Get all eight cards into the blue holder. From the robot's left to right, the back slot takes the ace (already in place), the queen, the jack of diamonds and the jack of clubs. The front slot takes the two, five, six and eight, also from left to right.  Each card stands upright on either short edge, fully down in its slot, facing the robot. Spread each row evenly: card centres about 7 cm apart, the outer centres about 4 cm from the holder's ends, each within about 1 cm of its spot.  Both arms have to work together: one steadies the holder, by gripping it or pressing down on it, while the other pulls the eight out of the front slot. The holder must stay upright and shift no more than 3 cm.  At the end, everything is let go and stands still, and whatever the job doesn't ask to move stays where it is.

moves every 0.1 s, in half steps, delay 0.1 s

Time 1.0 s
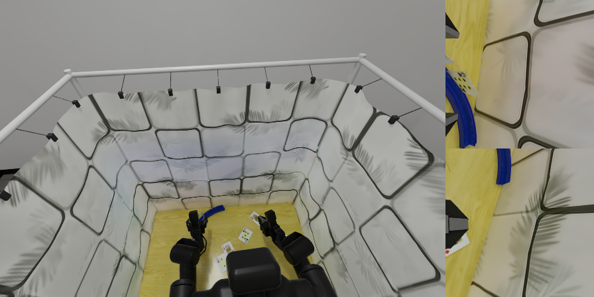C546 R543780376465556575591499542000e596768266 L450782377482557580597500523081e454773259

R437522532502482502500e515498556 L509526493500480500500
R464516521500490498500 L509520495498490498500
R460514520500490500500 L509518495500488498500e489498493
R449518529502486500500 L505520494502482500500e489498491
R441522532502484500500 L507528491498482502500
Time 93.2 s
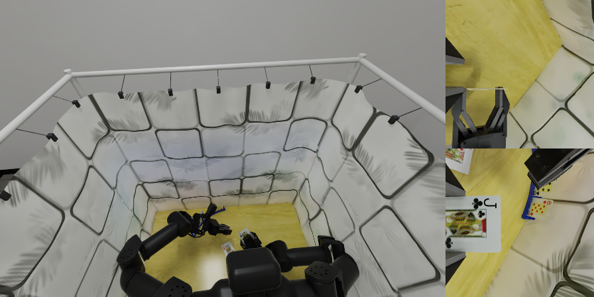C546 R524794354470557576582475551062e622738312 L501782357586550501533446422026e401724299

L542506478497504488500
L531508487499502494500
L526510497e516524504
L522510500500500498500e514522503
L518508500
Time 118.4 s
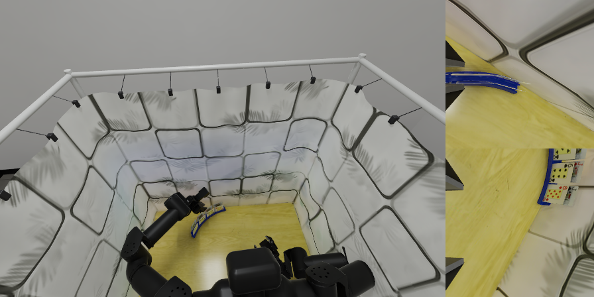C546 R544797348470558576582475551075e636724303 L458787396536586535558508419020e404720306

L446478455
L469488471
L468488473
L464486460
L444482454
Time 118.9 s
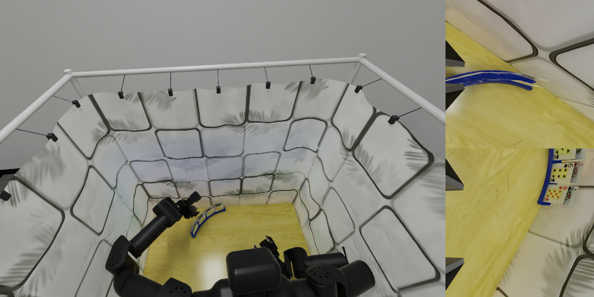C546 R544797348470558576582475551075e636724303 L448783386537586535558508419020e396716295

L469488471
L474490477
L476490474
L466490473
L476490478
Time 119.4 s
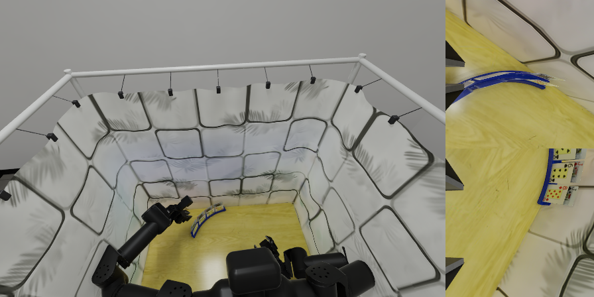C546 R544797348470558576582475551075e636724303 L438780379536586535558508419020e390712285

L482492482
L487494487
L491494489
L491494491
L491496491
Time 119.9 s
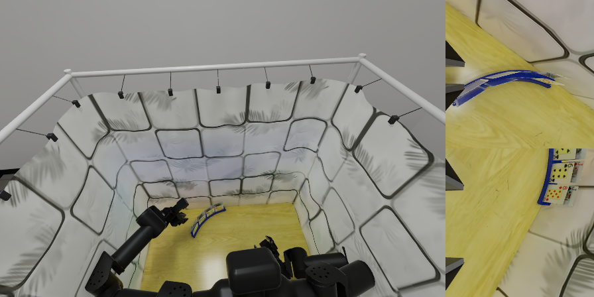C546 R544797348470558576582475551075e636724303 L434778375536586535558508419020e388709280

L491496491
L491496491
L495496493
hold
hold
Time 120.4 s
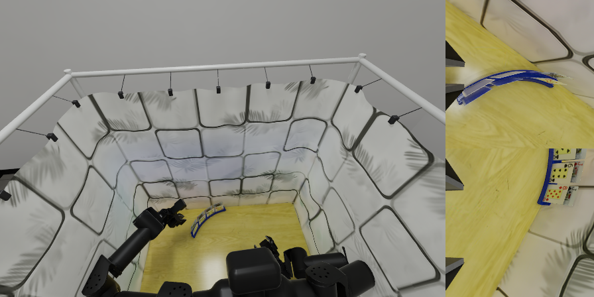C546 R544797348470558576582475551075e636724303 L432778373536586535558508419020e388708278

hold
hold
hold
hold
hold
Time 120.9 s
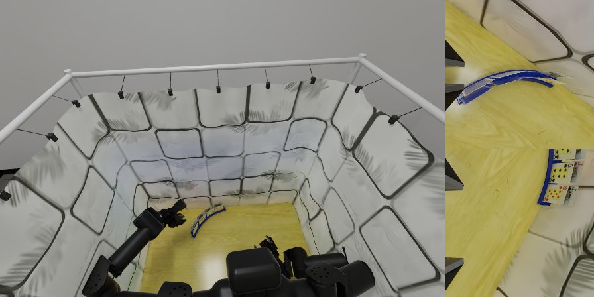C546 R544797348470558576582475551075e636724303 L432778373537586535558508419020e388708278

hold
hold
hold
hold
hold
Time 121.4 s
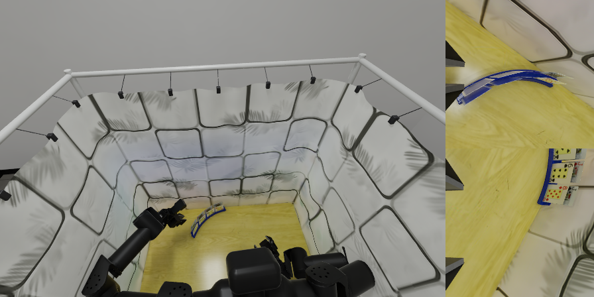C546 R544797348470558576582475551075e636724303 L432778373537586535558508419020e388708278

hold
hold
hold
hold
hold
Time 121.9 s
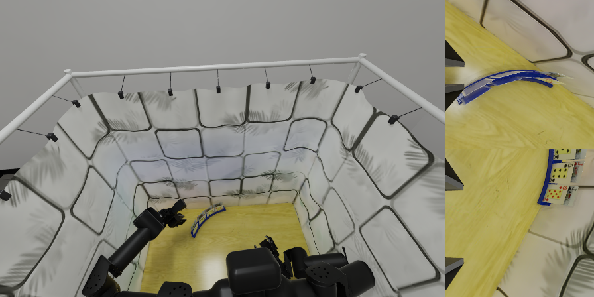C546 R544797348470558576582475551075e636724303 L432778373537586535558508419020e388708278

done
